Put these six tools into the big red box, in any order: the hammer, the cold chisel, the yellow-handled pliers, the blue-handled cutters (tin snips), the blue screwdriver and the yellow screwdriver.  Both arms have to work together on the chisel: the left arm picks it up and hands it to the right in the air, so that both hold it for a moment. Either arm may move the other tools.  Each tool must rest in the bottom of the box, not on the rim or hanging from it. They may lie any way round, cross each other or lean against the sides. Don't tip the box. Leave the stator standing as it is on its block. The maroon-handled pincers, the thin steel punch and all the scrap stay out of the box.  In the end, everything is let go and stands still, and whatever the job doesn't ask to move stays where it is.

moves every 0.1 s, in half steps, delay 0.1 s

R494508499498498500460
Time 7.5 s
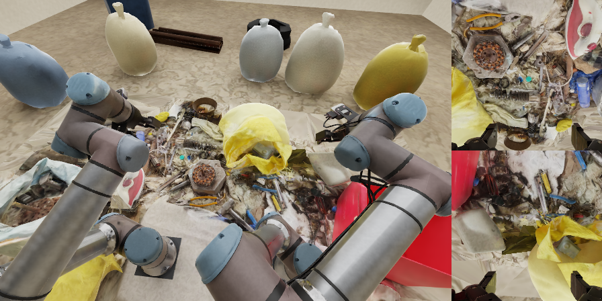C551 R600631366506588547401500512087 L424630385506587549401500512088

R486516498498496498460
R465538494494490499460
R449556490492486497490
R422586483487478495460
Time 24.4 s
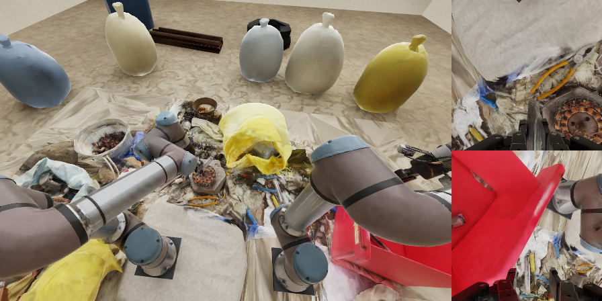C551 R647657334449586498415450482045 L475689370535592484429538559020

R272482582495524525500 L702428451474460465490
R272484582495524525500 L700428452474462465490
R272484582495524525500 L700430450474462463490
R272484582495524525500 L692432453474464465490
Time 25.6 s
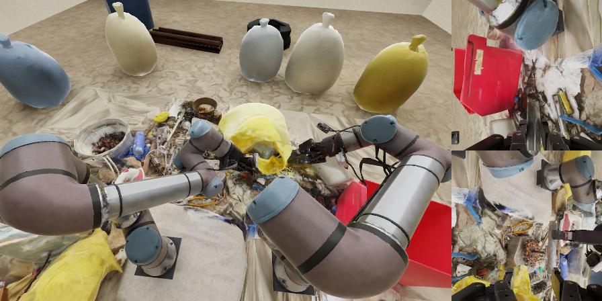C551 R570652363427568512433426508048 L535668356573566485435575515020

R420494527497508508500 L526490495498496496490
R449496516499506506500 L514494498
R469496509 L508496499
R482498504 L504496500
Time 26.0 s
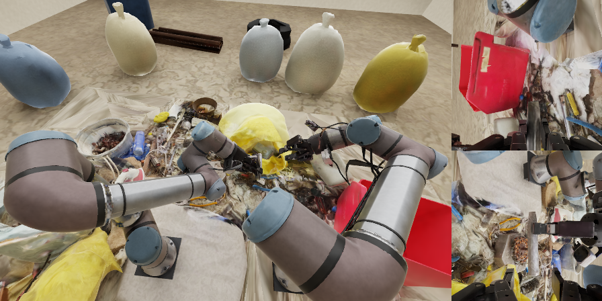C551 R560651367425565514437424512048 L539667355575565486436576512020

R492498501 L502496500
R496498500 L502496500
L502496502
L502496502
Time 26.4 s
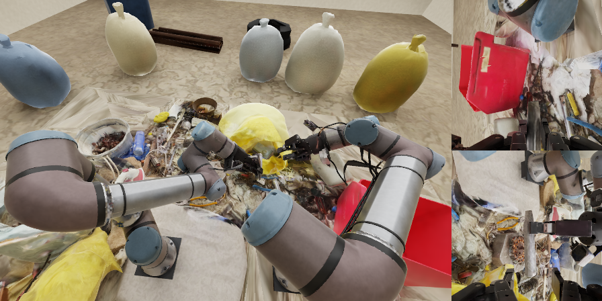C551 R558651367424564514437423512048 L539667355575565486436576512020

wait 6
R492506501
R484514504
R464532506
R447548510
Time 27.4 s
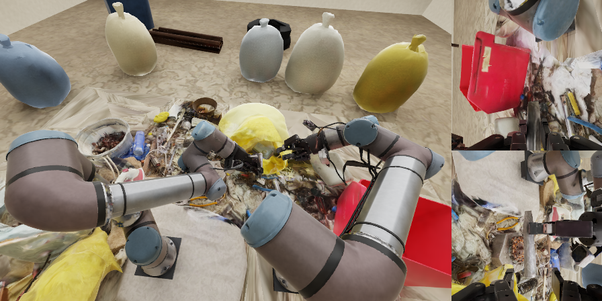C551 R557652367425564514437423512048 L539666355575565486437576512020

R431562512
R419572513
R421570513
R427564510
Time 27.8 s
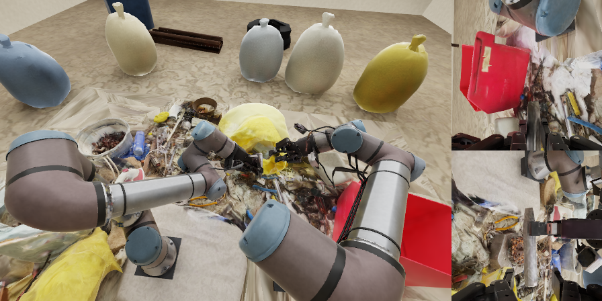C551 R550658368425564514437423512048 L539666355575565486437576512020

R439554509
R451544507
R462534506
R472526505
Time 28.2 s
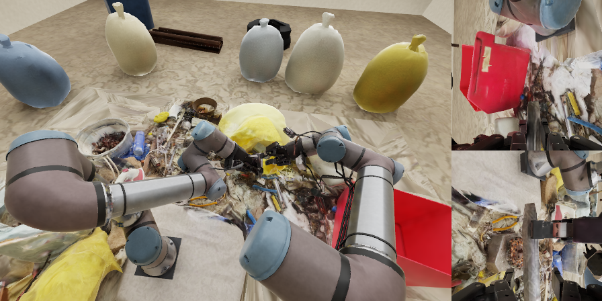C551 R542665370425564514437423512048 L539666355575565486437576512020

R482518502
R488512501
R494508501500500500460
R496506500500500500460
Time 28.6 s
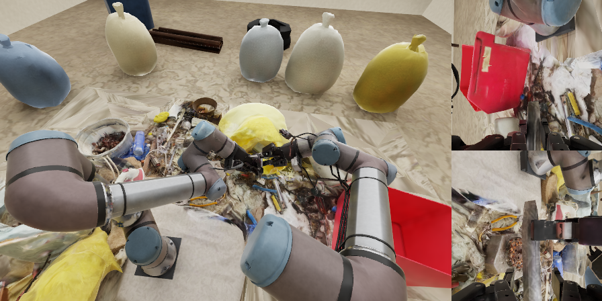C551 R539667370425564515437423512048 L539666355575565486437576512020

R498504500500500500460
hold
R500502500500500500460
R500502500500500500475
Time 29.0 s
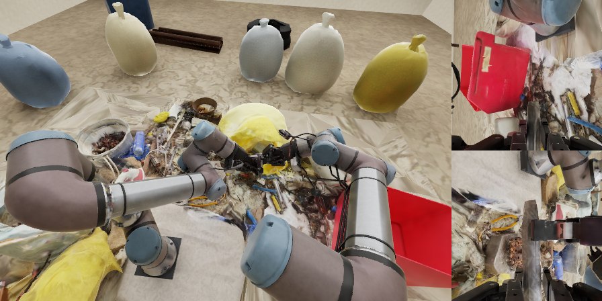C551 R539667370425564515437423512021 L539666355575565486437576512020

R500502500500500500480
R500502500500500500480
R500502500500500500480
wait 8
L500500500500500498531
L500498500500500498531
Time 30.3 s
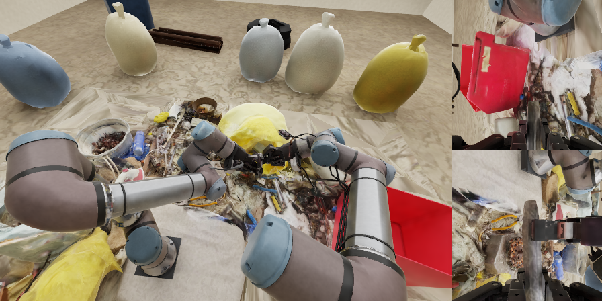C551 R539667370425564515437423512021 L539666355575565486436576512020

L490492501500500498531
L482484502500500500531
R508492497 L455466509500498500522
R516486496 L431448512500498502507
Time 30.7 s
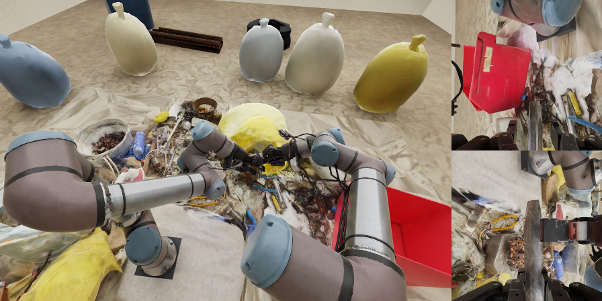C551 R539667370425564515437423512020 L538665355576564486437577512047

R541468491 L392430522502498504538
R565452487 L358420528503498508538
R604444474501494494490 L323428536508498517538
R637442463503490488490 L297440543511496527537
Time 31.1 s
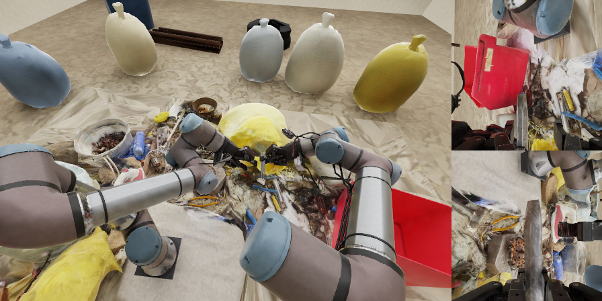C551 R543665369425564514437423512020 L527658358575565487436576512058

R667456447504482481490 L280454545516496532523
R688472435505476475490 L268466548518494536508
R703486425507472471490 L262472549518494538500
R711496420507470469490 L260476547519494540500
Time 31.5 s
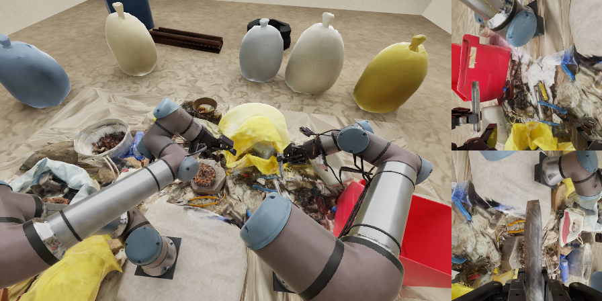C551 R562659364429569511431428507020 L502651364566574492427567515088

R714502418508470467490 L260476547519494540500
R716504418508468467490 L260476547519494540500
R716506416508468467490 L260476547519496540500
R718506417508468465490 L260476547519496540500
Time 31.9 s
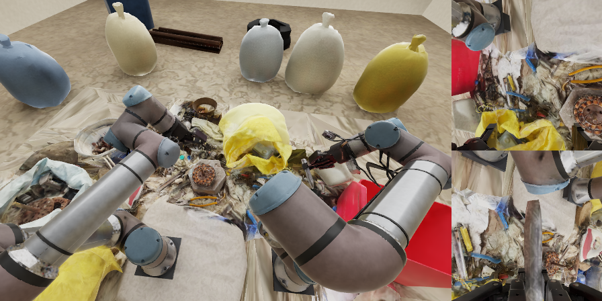C551 R587660355438578505422438495020 L473648370554584501417553518088

R718506417506468465490 L258476547519496540500
R718506417506468465490 L258476547519494542500
R718506417506468465490 L258478549517494542500
R718508417508468465490 L258478549517494542500
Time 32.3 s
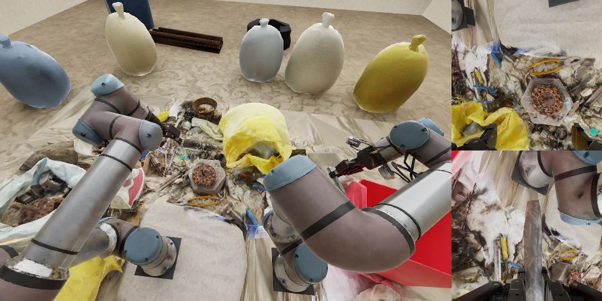C551 R613661345449586500415450482020 L445645377539592509409536520088

R720508419508468467490 L262478549517494540500
R720510419508468467490 L264478546517494540500
R721510421508468467490 L279478543516494536500
R721512423506470465490 L295480539514494535500
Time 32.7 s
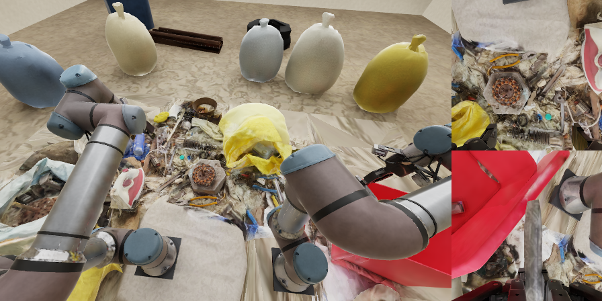C551 R643662334464593497412465467020 L413642384520596518403517520088

R719512427506470465490 L327482533513496529500
R716514430506470465490 L352486528511496525500
R698512438507472469490 L388490522508498519500
R683512444507474471490 L415492517506498513500
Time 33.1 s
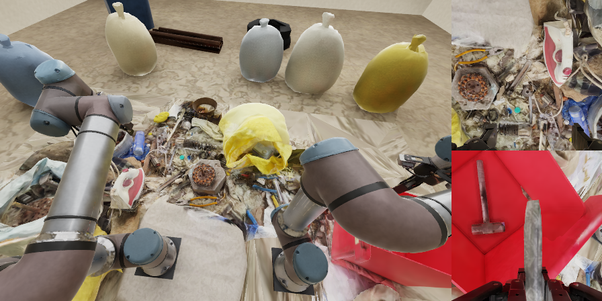C551 R666664327476597496413477457020 L395640388510597523402506519088

R654510453506478477490 L445496510503498510500
R630508459504482479490 L466498506501498506500
R599506469502486486490 L482500502
R574504476503490488490 L490500501
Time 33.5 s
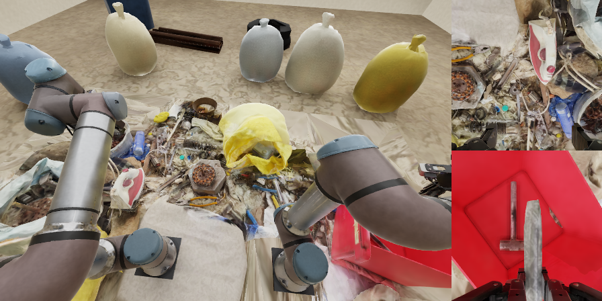C551 R685665321486599497416487448020 L387639389505597525402501518088

R549502485501494492490 L494502501
R529500491502496496490 L496502500
R517498494
R510498497
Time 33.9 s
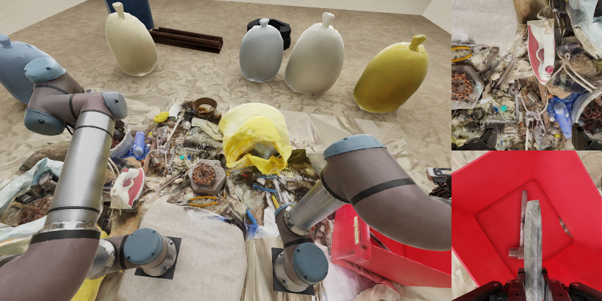C551 R692666319490599497417490445020 L386639389505597525402500518088

R506498499
R504498500
hold
hold
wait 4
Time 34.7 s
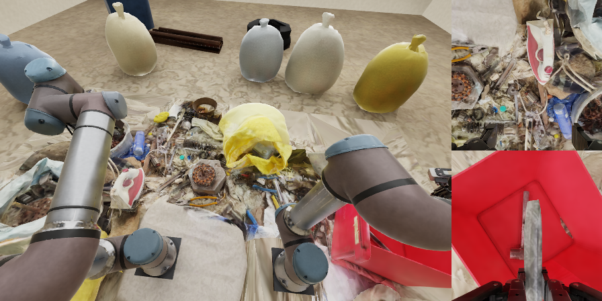C551 R693666319490600497417491445020 L386640389505597525402500518088

R504510498
R508520495
R519546492
R527570487498500502490
R540608481498500504490
R551636474497502506490
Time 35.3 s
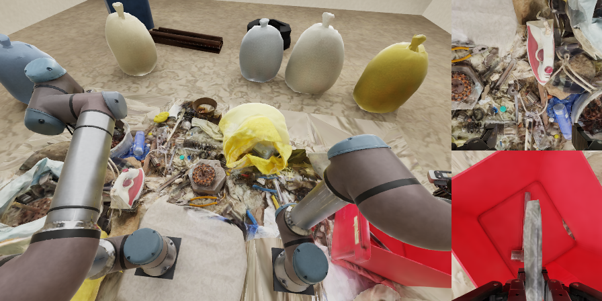C551 R695670318490600497417491445020 L386640389505597525402500518088

R553668474497502506490
R553690474497502508490
R540706479497502508490
R527716485497502508490
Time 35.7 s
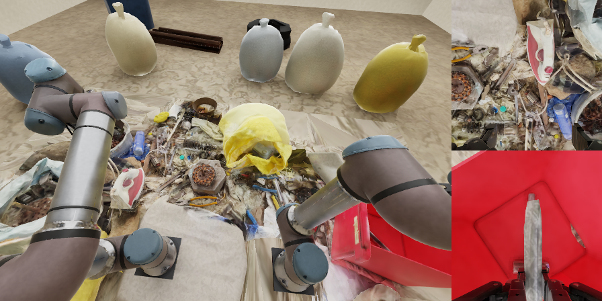C551 R701688315488599496417488446020 L386640389505597525402500518088

R513720491497500508490
R503722494497500508490
R500714496499500506490
R496706496
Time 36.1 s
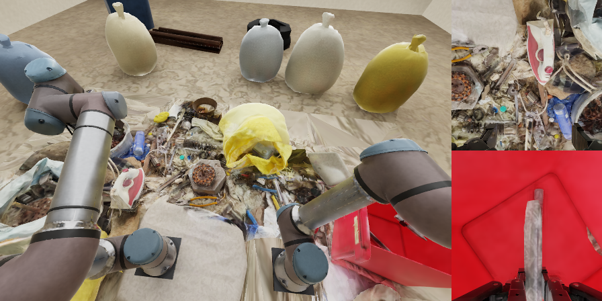C551 R704714314485599495417485446020 L386640389505597525402500518088

R496684498
R496664498
R494634499
R496612498
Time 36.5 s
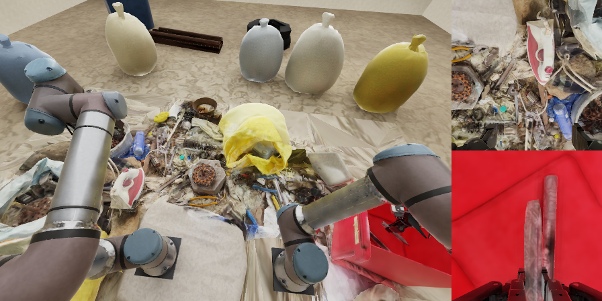C551 R705737313483599495417484446020 L386640389505597525402500518088

R496588500
R496572500
R496554500
R496542500
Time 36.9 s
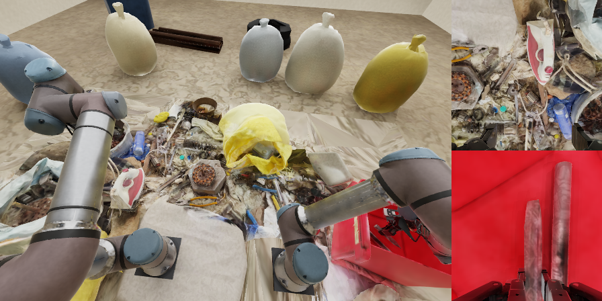C551 R704749313483598495417483446020 L386640389505597525402500518088

R496528500498500500514
R496518500498500500514
R496510500498500500514
R496506500500500500514
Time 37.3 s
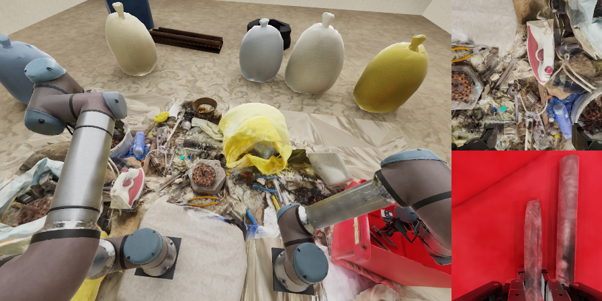C551 R704752313483598495417483446020 L386639389505597525402500518088

R496504500500500500514
R496502500
R496502500
hold
